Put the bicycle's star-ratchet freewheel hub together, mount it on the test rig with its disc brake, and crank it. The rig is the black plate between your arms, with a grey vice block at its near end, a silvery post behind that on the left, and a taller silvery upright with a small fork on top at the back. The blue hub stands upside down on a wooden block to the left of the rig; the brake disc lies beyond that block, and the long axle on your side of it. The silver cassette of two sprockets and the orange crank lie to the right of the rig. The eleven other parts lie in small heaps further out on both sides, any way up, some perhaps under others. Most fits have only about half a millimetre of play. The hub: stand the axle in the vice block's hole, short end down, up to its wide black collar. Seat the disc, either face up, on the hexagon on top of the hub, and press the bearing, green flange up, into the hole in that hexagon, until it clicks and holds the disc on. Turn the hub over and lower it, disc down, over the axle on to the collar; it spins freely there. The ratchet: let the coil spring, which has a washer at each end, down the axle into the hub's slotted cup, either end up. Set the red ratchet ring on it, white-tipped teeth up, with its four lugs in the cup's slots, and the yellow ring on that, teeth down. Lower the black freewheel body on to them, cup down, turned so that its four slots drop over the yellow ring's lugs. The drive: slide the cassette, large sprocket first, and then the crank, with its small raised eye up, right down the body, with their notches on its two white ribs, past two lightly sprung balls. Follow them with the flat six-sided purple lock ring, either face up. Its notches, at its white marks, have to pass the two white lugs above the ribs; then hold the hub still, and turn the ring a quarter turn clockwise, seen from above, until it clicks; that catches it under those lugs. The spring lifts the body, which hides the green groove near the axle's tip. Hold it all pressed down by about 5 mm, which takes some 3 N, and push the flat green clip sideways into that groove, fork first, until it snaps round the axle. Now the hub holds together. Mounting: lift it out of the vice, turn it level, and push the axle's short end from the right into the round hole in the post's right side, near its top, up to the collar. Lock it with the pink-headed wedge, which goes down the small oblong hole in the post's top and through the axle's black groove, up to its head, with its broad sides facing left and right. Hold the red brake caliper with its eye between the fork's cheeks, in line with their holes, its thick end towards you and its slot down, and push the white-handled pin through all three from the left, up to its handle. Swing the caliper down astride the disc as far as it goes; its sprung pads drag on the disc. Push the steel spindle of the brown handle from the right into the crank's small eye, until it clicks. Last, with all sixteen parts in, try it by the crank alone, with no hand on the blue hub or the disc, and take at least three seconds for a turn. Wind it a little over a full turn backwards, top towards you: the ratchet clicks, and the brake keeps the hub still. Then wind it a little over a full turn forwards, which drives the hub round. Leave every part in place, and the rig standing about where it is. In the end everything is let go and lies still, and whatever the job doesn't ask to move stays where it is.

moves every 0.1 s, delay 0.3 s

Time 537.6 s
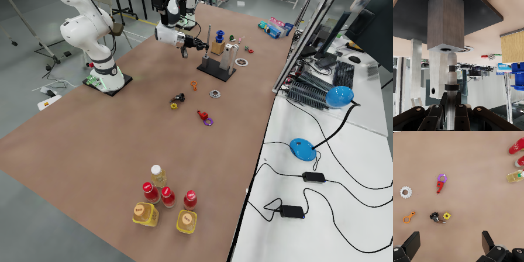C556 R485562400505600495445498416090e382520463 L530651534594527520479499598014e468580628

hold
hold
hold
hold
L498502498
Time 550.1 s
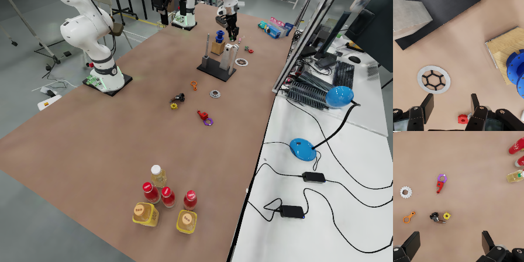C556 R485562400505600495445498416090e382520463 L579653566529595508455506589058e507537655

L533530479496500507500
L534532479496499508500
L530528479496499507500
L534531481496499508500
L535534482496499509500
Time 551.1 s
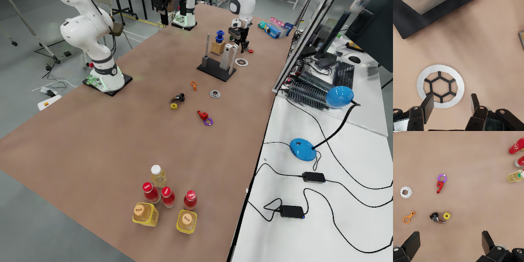C556 R485562400505600495445498416090e382520463 L597673561510599503449502586058e524554645

L513517486498500504500
L511517487498500504500
L510516490498500504500
L511515491498500504500
L511514492498500503500
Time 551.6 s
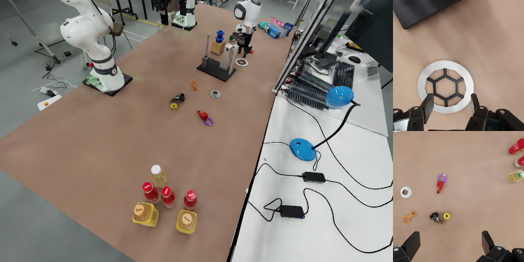C556 R485562400505600495445498416090e382520463 L602680559504600502448500586058e531563642

L511514492498500503500
L510514492498500503500
L509511492498500503500
L508509492498500503500
L507506493498500502500
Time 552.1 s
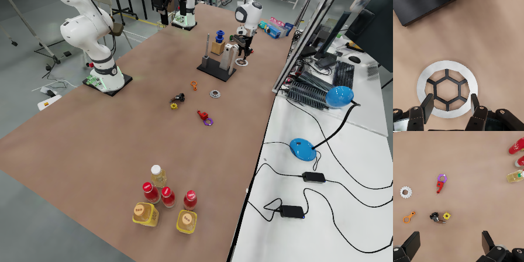C556 R485562400505600495445498416090e382520463 L604684558502600502448499585058e533566641

L507505493
L506504494
L506504494
L506504495
L505503496
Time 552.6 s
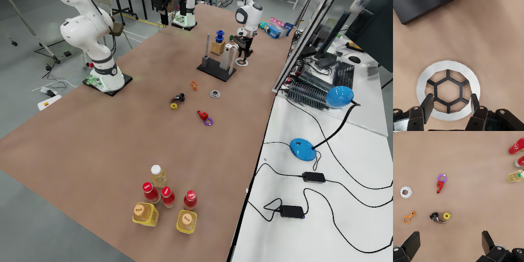C556 R485562400505600495445498416090e382520463 L604686558501600502447499585058e534568641

L503501497
L501500498
hold
hold
hold
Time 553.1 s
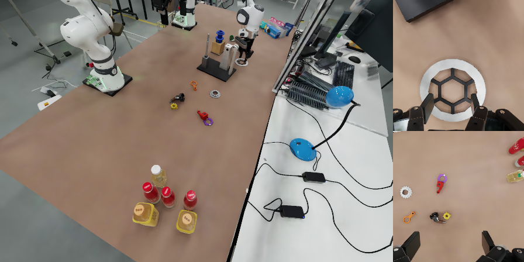C556 R485562400505600495445498416090e382520463 L606687557500600500447500585058e536571641

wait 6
L498504501
L498508501
L498509501
L497512501
L497512500
L498513499
L499511498
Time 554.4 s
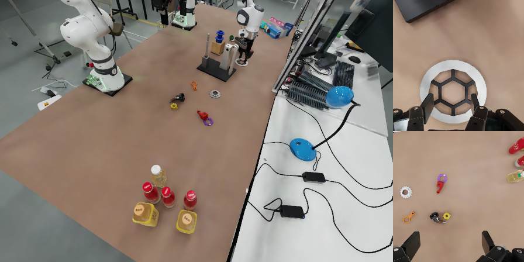C556 R485562400505600495445498416090e382520463 L606688557499600501448499585058e536572640

L500508497
L501505497
L502504496
L502505496
L501507497
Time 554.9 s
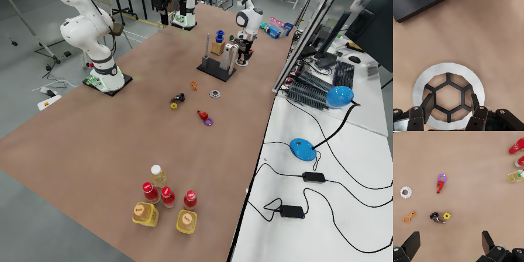C556 R485562400505600495445498416090e382520463 L604691557498600502448498585058e536573640

L501508498
L500506499
L501504499
L501502499
hold
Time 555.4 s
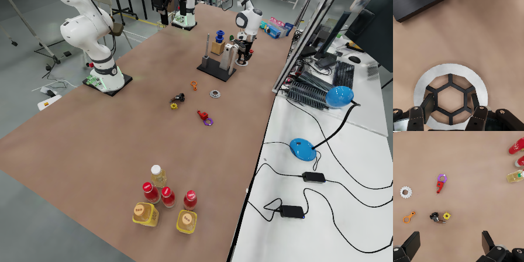C556 R485562400505600495445498416090e382520463 L605693557499600501448499585058e536574640

hold
hold
hold
hold
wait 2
L499501501500500500460
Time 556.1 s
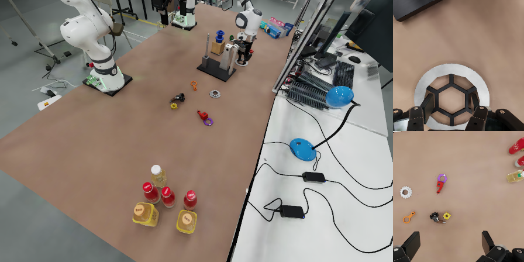C556 R485562400505600495445498416090e382520463 L605693556500600500448500585058e536574640

L499501501500500500460
L499501502501500500460
L499502502501500500460
L499502502501500500460
L499502502501500500460
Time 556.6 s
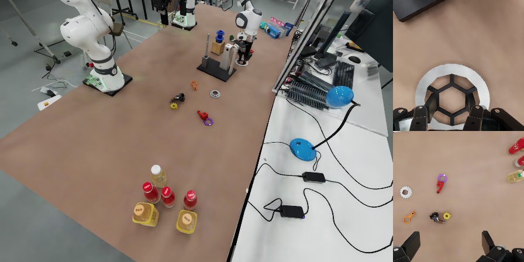C556 R485562400505600495445498416090e382520463 L605693556500600500448500585049e536574640

L499502502
L499502502
L499502502
L499502502
L499502502
L499502502
L499502502
L499502502
L499502502
L499502502
L499502502
L499502502
L499502502
L499502502
L499502502
L499502502
L499502502
L497483503
L496465504
L488448509500502501490
L481432514
L473422520
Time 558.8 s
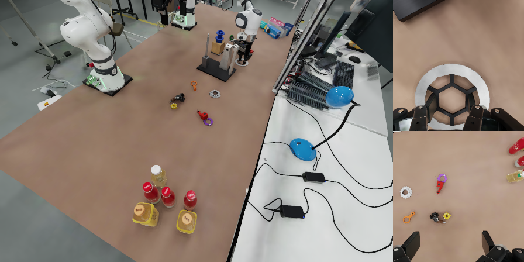C556 R485562400505600495445498416090e382520463 L605693556500600500448500585049e536573640

L476436520
L472438524500502501490
L469439527
L465435529500502501490
L461430531500503501490
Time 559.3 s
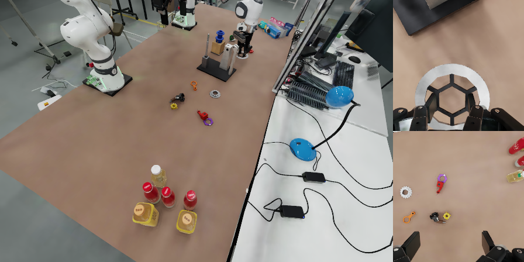C556 R485562400505600495445498416090e382520463 L600677558500600500449500586049e532560644

L459427533
L469443527
L469450528
L468455528499502500490
L464459530
